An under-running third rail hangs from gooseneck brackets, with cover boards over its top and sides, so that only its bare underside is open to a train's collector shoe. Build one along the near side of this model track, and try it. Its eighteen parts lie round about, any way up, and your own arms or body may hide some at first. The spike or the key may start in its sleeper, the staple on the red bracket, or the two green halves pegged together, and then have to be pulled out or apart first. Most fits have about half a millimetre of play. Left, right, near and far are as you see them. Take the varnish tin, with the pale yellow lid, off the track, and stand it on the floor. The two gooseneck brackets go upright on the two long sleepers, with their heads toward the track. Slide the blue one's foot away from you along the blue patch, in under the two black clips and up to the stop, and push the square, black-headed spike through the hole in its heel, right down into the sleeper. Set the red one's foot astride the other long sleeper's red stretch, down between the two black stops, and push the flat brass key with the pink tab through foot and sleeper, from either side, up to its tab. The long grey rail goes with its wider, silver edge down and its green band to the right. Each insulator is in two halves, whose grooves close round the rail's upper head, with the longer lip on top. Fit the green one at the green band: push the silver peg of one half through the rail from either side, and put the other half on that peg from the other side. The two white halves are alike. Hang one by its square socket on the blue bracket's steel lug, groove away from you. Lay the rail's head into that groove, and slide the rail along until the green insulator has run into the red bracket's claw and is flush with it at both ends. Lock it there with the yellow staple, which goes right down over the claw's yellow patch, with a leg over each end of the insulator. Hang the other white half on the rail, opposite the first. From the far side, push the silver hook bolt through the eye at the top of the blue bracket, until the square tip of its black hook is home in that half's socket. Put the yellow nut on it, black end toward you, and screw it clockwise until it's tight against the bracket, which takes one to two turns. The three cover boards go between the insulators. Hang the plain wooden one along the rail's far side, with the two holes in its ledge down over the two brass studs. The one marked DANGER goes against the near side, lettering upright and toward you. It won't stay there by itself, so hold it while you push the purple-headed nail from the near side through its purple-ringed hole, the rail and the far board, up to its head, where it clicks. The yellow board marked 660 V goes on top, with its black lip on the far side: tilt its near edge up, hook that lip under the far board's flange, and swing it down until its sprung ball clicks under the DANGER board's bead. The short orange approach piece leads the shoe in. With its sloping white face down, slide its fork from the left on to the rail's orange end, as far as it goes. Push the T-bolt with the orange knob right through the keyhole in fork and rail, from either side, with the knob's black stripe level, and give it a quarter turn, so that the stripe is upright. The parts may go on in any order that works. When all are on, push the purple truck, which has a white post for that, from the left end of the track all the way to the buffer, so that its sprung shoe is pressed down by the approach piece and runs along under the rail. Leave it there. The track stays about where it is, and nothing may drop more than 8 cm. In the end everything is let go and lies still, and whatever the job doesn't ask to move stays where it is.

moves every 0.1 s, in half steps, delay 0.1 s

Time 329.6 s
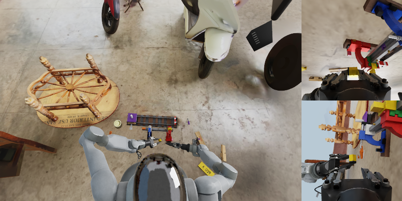C562 R530840327404509525511599509039e611764257 L518848333573562528469494595024e407727310

R453498528
R463502522
R473502513
R476502507
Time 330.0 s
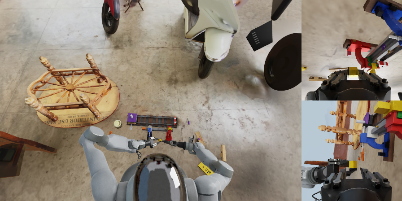C562 R522840331403507525510599509035e608766260 L518848332573562528469494595024e407727310

R478500505
R480498505e499496516
R482498505e501494518
R484502499
